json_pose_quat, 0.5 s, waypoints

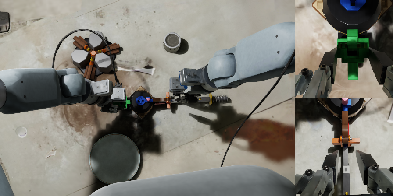R 340 -111 89, 2 35 -94, 100 -8 -1, 27. L 355 75 33, -3 -43 -90, -100 9 0, 42. Camera 117 19 1204, 20 -3 -98, -14 -99 0
{"right": {"position": [0.340, -0.111, 0.089], "rotation": [0.126, -0.724, -0.666, -0.129], "gripper": 0.027}, "left": {"position": [0.355, 0.075, 0.033], "rotation": [0.161, 0.659, -0.719, 0.150], "gripper": 0.042}}

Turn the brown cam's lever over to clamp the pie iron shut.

{"right": {"position": [0.339, -0.119, 0.091], "rotation": [0.127, -0.725, -0.665, -0.128], "gripper": 0.028}, "left": {"gripper": 0.000}}
